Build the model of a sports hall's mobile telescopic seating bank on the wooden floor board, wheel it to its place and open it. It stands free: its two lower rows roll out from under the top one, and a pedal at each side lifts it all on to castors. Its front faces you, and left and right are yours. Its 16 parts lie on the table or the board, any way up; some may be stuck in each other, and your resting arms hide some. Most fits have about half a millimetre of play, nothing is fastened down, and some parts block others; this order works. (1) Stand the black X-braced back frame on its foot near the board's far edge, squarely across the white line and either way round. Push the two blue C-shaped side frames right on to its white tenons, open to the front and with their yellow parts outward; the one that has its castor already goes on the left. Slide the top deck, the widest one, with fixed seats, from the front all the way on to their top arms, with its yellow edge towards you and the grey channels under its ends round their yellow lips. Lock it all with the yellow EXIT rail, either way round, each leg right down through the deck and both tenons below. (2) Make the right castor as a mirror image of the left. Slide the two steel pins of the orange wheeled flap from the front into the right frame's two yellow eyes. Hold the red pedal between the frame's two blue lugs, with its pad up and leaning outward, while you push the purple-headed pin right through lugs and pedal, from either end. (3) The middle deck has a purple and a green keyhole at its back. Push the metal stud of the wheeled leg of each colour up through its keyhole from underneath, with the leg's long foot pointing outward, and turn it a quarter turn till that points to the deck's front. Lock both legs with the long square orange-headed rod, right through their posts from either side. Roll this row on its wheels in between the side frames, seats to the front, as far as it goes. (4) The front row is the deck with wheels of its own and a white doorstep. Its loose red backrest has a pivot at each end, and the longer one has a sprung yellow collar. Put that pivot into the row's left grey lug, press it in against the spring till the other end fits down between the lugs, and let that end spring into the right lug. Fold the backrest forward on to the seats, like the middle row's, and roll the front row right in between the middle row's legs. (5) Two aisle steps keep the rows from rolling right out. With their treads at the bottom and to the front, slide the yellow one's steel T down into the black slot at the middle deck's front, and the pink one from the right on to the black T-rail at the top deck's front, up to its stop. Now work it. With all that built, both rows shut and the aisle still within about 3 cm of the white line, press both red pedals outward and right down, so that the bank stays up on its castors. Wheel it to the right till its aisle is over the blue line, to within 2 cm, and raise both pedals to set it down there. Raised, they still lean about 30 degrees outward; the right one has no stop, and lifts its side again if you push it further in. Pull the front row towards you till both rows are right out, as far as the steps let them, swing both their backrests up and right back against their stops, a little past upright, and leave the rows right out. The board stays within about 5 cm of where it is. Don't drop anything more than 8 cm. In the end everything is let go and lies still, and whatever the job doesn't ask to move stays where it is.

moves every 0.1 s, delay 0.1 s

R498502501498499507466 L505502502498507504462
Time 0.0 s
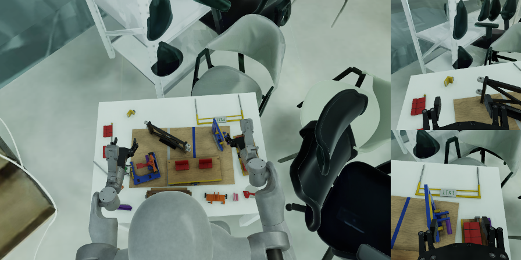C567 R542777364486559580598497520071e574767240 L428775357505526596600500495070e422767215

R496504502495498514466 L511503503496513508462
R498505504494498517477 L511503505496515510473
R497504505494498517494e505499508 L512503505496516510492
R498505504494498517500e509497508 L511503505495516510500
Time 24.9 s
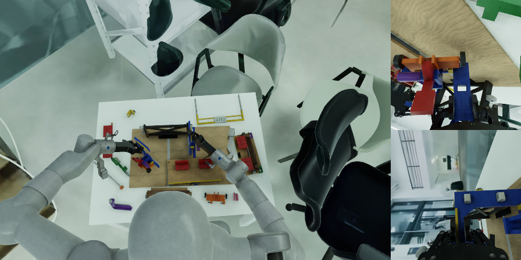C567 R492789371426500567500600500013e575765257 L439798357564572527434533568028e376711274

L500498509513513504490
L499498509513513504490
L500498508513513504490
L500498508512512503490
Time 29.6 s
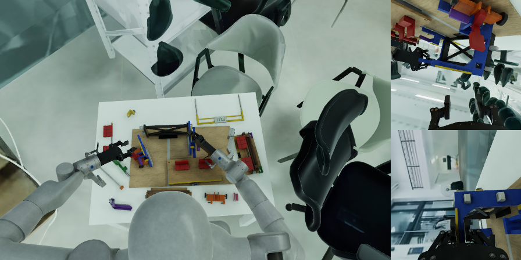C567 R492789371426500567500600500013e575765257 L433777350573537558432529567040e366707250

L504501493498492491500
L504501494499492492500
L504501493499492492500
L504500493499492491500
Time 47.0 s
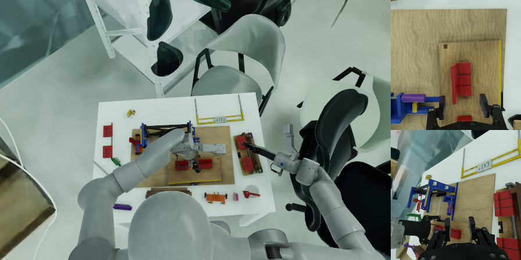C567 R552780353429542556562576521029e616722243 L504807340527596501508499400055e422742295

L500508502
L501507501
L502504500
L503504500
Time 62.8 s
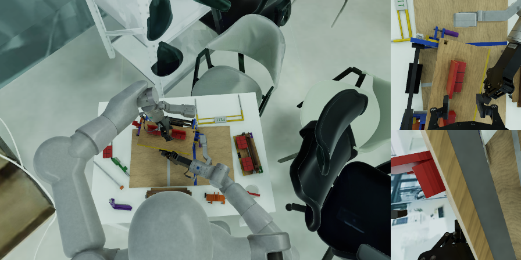C567 R463791347411517542515599491000e570767256 L474774362526596492505491401044e416684305

R508494513501503501500 L499505491
R508494513502503501500 L499505491
R507494511502503500500 L499505492
R506495508501503500500 L499504493498500500500
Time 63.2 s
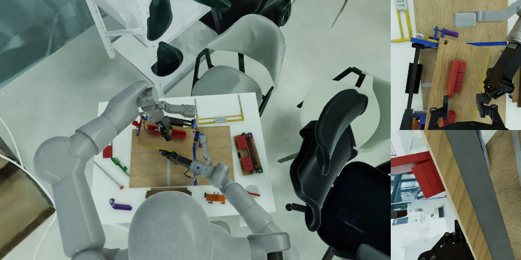C567 R463791347411517542514599491000e570767256 L474774362526596492505491401044e416684305

R505496507 L499504494
R504497505 L499503495
R503498503501501500500 L499503496499501501500
R502498501 L499503497
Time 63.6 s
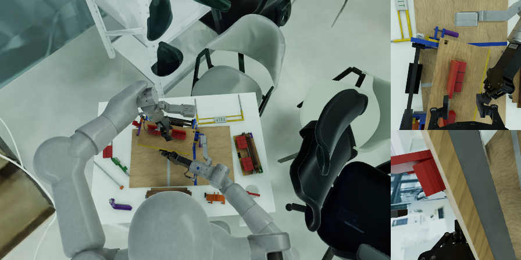C567 R463791347411517543514599491000e570767255 L474774362526596492505491401044e416684305

R501499500 L500502498500500500500
R499500498500500500500 L500502499
R499500494 L501502500e506497501
R498499492 L502503502e509498502
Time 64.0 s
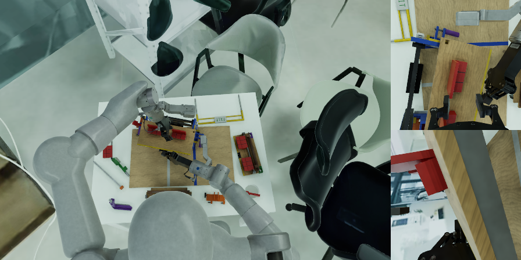C567 R463790347411517543514599491000e570768254 L474774362527596492505490401043e417684305

R499500490 L502502505
R499500490 L502502505
R499500490 L502503505
R498499490 L502503505
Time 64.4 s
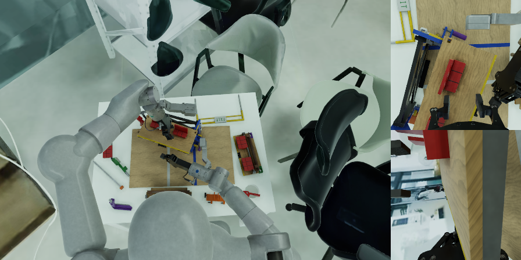C567 R462790344411516544514599491000e571768253 L475775364526596492505491401042e419684306

R499500493 L502502506
R500501497 L501502506
R501502499 L501502506
R501501499 L501502505
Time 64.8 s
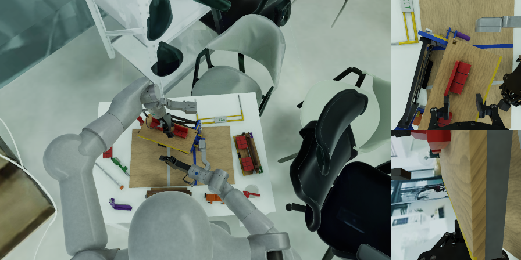C567 R462789342411516543514599491000e571768251 L476775367526596492505490401042e422686307

L502502505
L501503506
L501503506
L501503506
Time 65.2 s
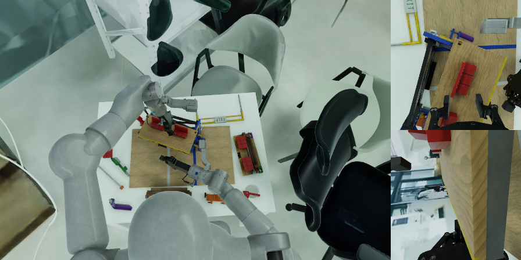C567 R462790342411517543514599491000e571768251 L476776369526596492505490401042e425688308

L501503505
L501503505
L501502505
L501502506
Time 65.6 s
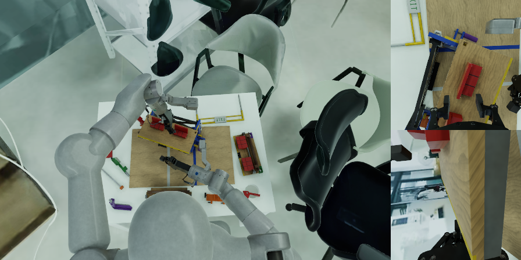C567 R462790341411517543514599491000e571768251 L477777372526596492505490401042e427690309

L501496504
L500491502
L500488502
L500493502
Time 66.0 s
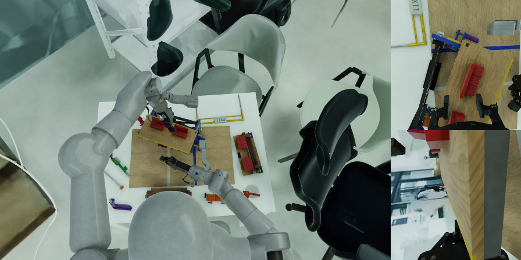C567 R462790341411517543515599491000e571768251 L477775373526596492505490401042e429690309

L500494501
L500494501
L500492501
L501492501
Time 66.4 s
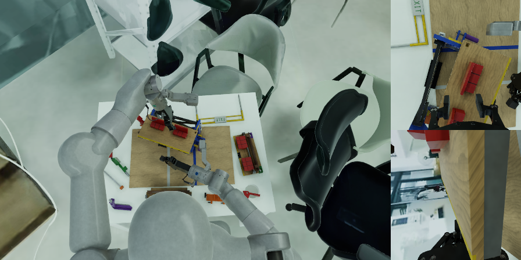C567 R462790341411517543514599491000e571768251 L477772373526596492505490401042e429689309

L501492501
L501495500
L500498500
hold
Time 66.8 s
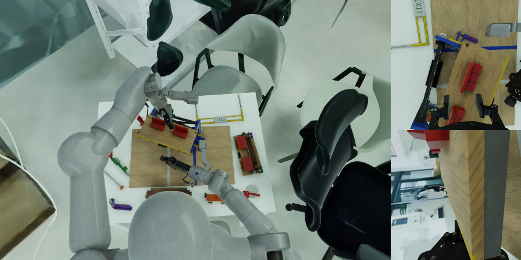C567 R462790341411517543514599491000e571767251 L477770374526596492505490401042e430688309

hold
hold
R507490492504501496540 L496500503501495500478
R513479484507503492540 L493500507502490499478
R515476479508503492534 L491499508502488499485
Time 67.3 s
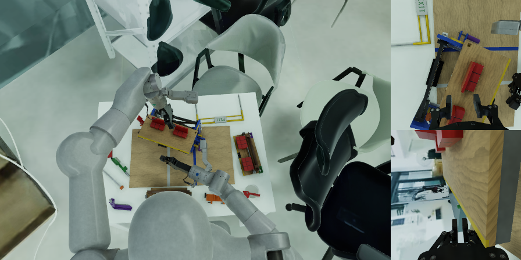C567 R465786339414520546520598496028e575766248 L476770375527596495512492401023e427687308

R517476480509501490514 L489499509503486499500
R520477483510499487500 L488499511503484499500
R514484490507499492500 L491499507502490499500
R513490499507496491500 L492499507502490499500
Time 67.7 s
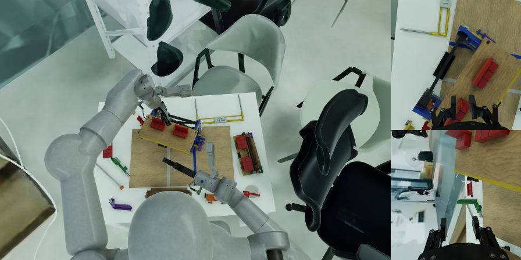C567 R471777333417525549532595507041e583762244 L472770378528596503529495404021e422686307

R517492504508494487500 L489499509503485499500
R520491513510491486500 L486499511503482498500
R519495517509489487500 L487500511503483498500
R520498523509489486500 L487501511503483498500
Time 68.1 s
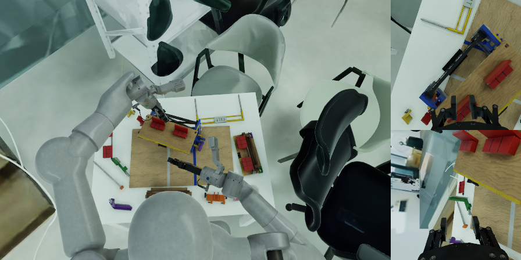C567 R477775335416533543545587521041e589758250 L467769383527595514549499413021e415687305

R519498524508489486500 L487501510503482498500
R519498524508489487500e506489530 L486502510503482499500
R518498523508489487500e504489529 L487503510503483499500
R519499524508489487500 L488507510503483498500
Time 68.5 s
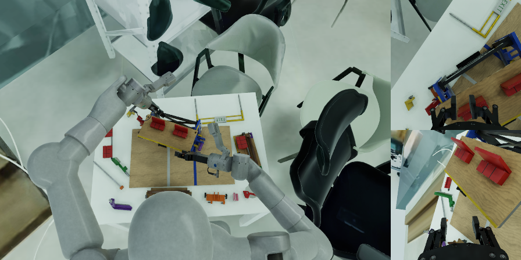C567 R484776343417545533555574538041e593753262 L461770388524594526570502429021e409690304

R519498524508489487500 L487512510503483498500
R519498524508489486500 L487520509503483498500
R518498523508489486500 L488525510503483498500
R518497524508489487500 L488531510502482498500
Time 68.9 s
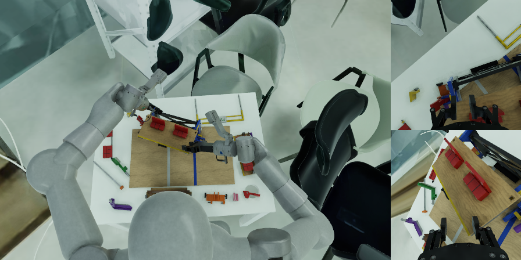C567 R491776351422557525560558555041e594747273 L456775393518591536586504449021e405698302

R519497524507489487500e507468533 L487533510502482498500
R512497516505493492500e508473523 L493522505501490499500
R514496518506493491500 L499509500
R516500518506490488500 Le501494501
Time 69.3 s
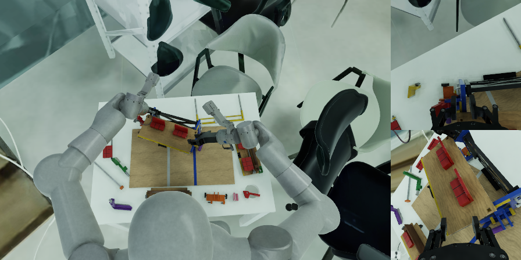C567 R497776358428566520559544568041e596737284 L452785395512590541594503466021e405706302

R519498523507489486500 Le501493501
R518496524508489487500e500465525
R518496524508489487500e499464524
R521495525508489486500
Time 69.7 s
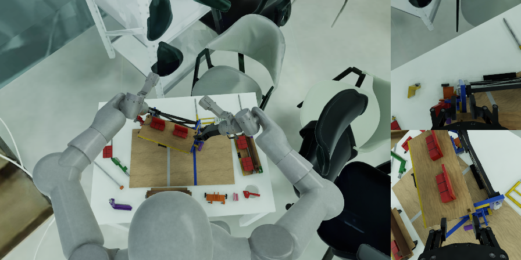C567 R503778365437576516553527581042e595727292 L452785396512590541594503466021e405704303

R519496525508489486500
R515498524508489487500
R509510523507490488500
R505519522506491489500
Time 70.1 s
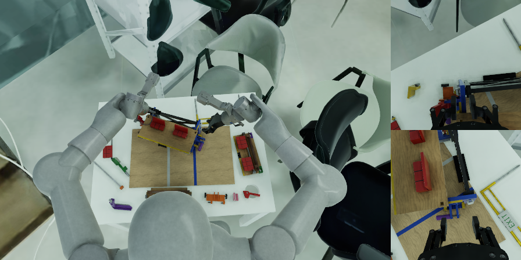C567 R511780375452586517541506591042e591717300 L452785396512590541594503466021e406704303

R500517513503493493500
R495515507501497497500
R493516505 Le500494501
R493517502 Le500493501
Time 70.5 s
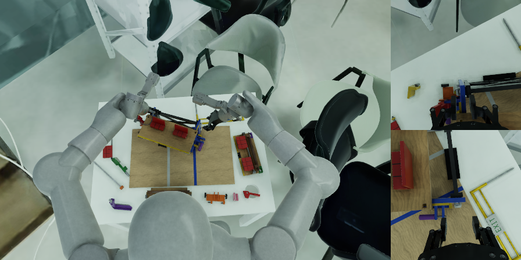C567 R510786379456588517536501593042e586717304 L452785395513590541594503466021e406704303

R495515501
R496512501
R496510501
R497509501
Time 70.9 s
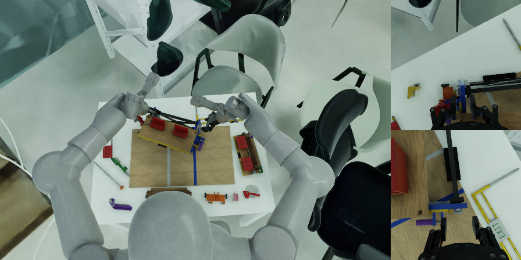C567 R509790380456588516536501593042e584719305 L452785396512590541594503466021e406703303

R497509501
R497509501
R497508500
R498506500
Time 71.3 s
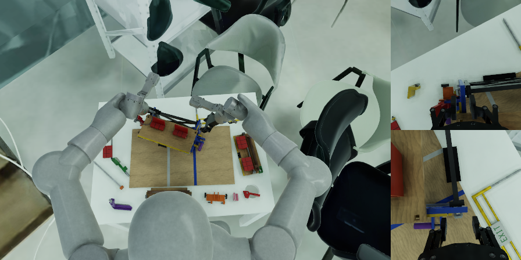C567 R508793380456588516536501593042e583720306 L452785396512590541594503466021e406703303

R499503500
hold
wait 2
R496507501 L501503501
R493511502501500499500 L502506502
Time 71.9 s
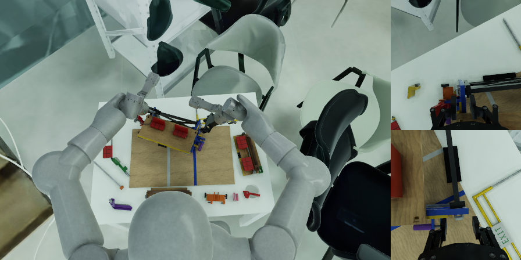C567 R507795381456588517536500593042e582721306 L452785396512590542594503466021e406703303

R492513501 L501507502501500501500
R494508500 L500505501
R496507501 L499505501
R497507501 L500505501
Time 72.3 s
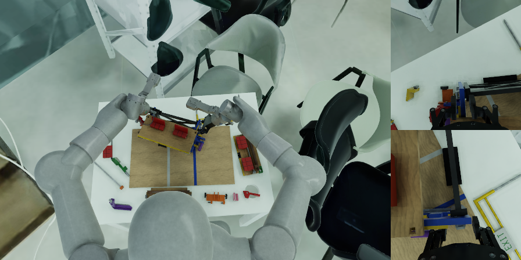C567 R505798381457589517536500593042e579722307 L453787397512590542594504466021e407704303

R497508501 L500506501
R496507501 L500506502
R496507501 L500506502
R497506500 L500504501
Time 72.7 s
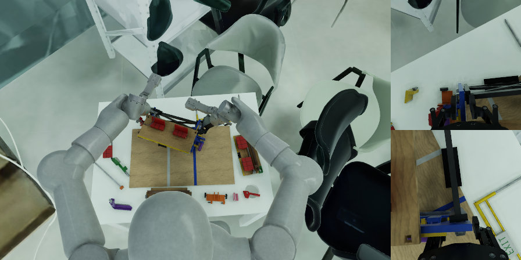C567 R504801382457589517536500593042e578723307 L453788397512590542594504466021e408705304

R499504500500500500460 L499503500500499500480
R499501500500500500460 L499501500500499500480
R500501500500500500471 L499501500500500500489
R500500500500500500473 L499501500500500500493
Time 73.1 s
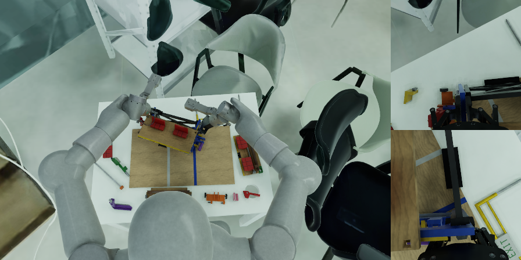C567 R503802382457589517536500593028e577724307 L453789397511590543594504466008e409705304

R500500500500500500473 L499501500500500500493
R500501500500500500473 L499501500500500500493
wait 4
R498500500500499500490 L498500498500498500493
R497500500500497500490 L496500496500497499493
R496500499500496500490 L495500493499497499493
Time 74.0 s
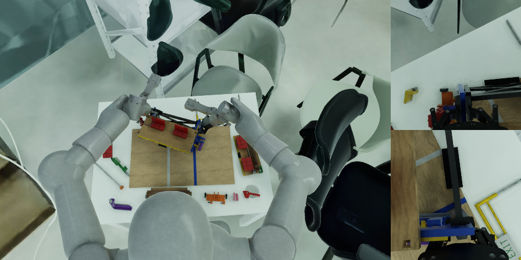C567 R503802382457588517535500593028e577724307 L453789397511590543594504467008e408705304

R496500499500496501490 L495500493499496499493
R497500498500497501490 L497500495
R496500498500497500490 L497500495500498500493
R496500498500496500490 L496500494500497500493
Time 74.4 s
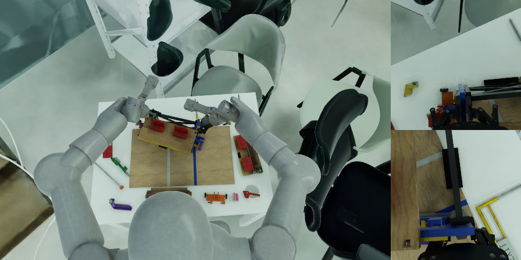C567 R502802382455588515531499595028e576723308 L451789395510590543596503472008e405706302

R495500498500495501490 L496500493499496499493
R496500499500495501490 L496500493499496499493
R496500499500496501490 L496500493500496500493
R495500499500496500490 L495500493500497500493
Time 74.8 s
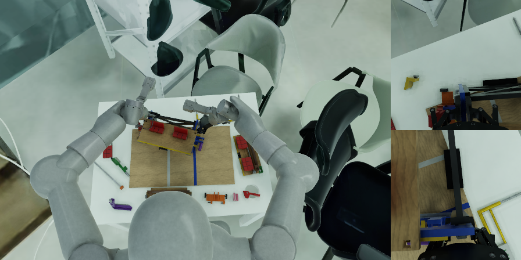C567 R501802382453587513525499597028e575723309 L450789392508590543597502478008e403706301

R496500498500497500490 L497500495
R496500498499497500490 L496500495499497499493
R496500498499496501490 L496500494499496499493
R495500499500495501490 L496500494500496500493
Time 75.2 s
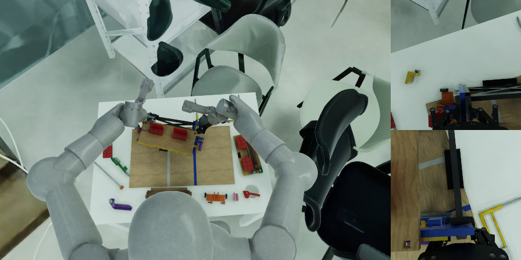C567 R500802382452587511521500598028e573722309 L448789391508590543598500481008e401706300

R496500499500496501490 L497500495
R495500498500497500490 L496500495500498500493
R494500498500496500490 L495500494499497499493
R494500498500495501490 L495500493499496499493
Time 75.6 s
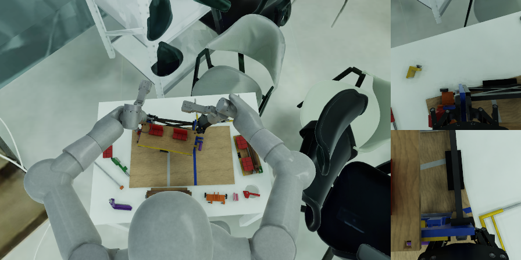C567 R499802382451587509517500599028e572722310 L447789389507590544599500485008e399706299

R495500498500496501490 L496500494500497500493
R496500498499497500490 L496500494500497500493
R495500497499496500490 L496500493499496499493
R494500498500495501490 L496500493499496499493
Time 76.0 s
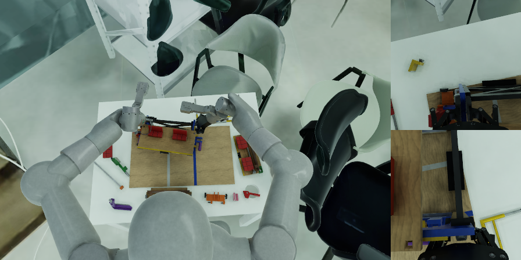C567 R497802381450587506511500599028e570722311 L446789386505590544600499491008e397707297

R495500498500496501490 L497500495
R495500498500497500490 L497500495500498500493e495507496
R494500498500496500490 L496500493500497500493e494508495
R494500497500496501490 L496501492500497500493
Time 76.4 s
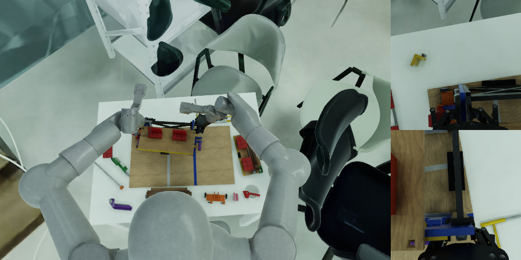C567 R496802381449586504507500600028e568722311 L445789385504590544600499494008e395708296

R496500498 L498501495
R496500498499497500490 L497501495499498500493
R495500497499496500490 L496501493499497500493
R494500497500497500490 L496501493500497500493
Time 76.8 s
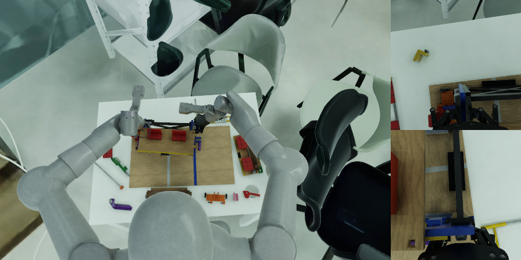C567 R495802381449586502503500600028e566722312 L444789383502590544600498498008e394709295

R494500498500497500490 L496501493500497500493
R494500497500496500490 L496501492
R495500497499497500490 L497501493499498500493e495509495
R495501498499497500490 L497501493e496510495
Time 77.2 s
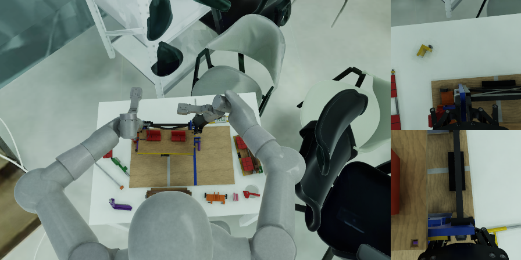C567 R494802380449586500499500600028e564721313 L442789380501590544600498502008e392709293

R495501498 L498501493499498500493
R496500498 L498501495
R497500498 L500501498
R497501498 L500501498
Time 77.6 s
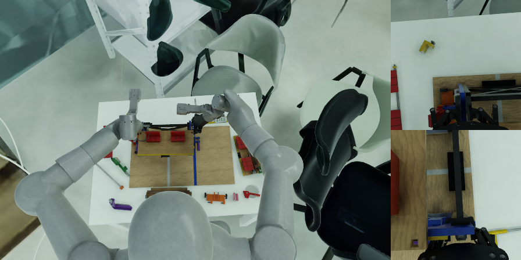C567 R493802380449586499497500600028e563721313 L441789379500590544600498504008e391712292

R497501498 L500501498
R498501498 L500501498
R498501498 L500501498
R498501498 L500501498
R498501498
R498501498
R498501498
R499501499 L500500499500500500514
R499501500 L500500499500500500513
R499501500500500500514 L499487494500500500511
R499501499501500500514 L498474490
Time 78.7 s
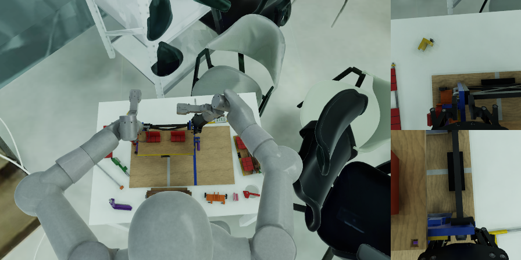C567 R493802380449586498497500600028e562721313 L442789377500590543600498504019e390712291

R500501499500500500512 L500463494502500498481e487495490
L502460497503500496480e488497490
L502468499502500495489
R505492499 L506473491502500492500
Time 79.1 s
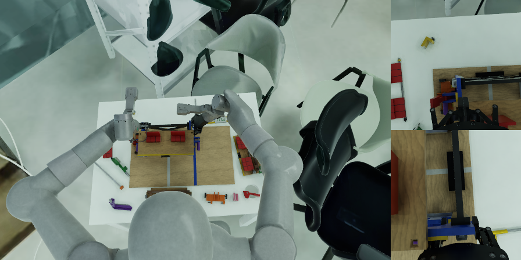C567 R493802380449586499497500600040e563721313 L442777373503590543600495504000e386710287

R511485499 L511472484503500489500
R512485501 L510478487503500491500
R517486501 L512492484503500491500
R522485498 L517501477502500488500e486515479
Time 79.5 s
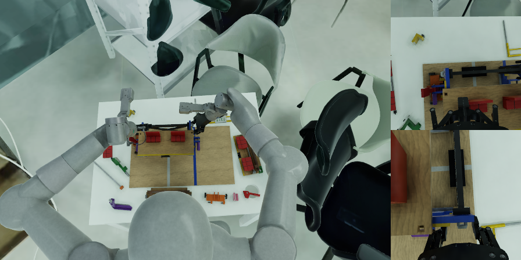C567 R497798379449586498496500600040e568719312 L448769366517587546598480503000e380709280

R524485499 L515505475501500489500e487518478
R524484499 L516506475502500489500
R525483498 L518506474503500488500
R525484499e519485494 L515506475502500489500
